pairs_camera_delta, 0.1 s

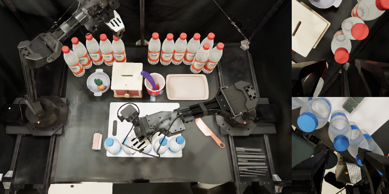R 5 162 772, 1 36 93, 75 -62 23, 52. L -136 -291 940, -1 36 93, -58 -76 29, 51. Camera 1020, 1 -37 -93

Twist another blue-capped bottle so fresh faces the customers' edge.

R: position x=-5 y=-4 z=-6 rotation rx=-0.5 ry=-1.2 rz=+0.4 grip=+1 | L: position x=+0 y=+0 z=+0 grip=+1
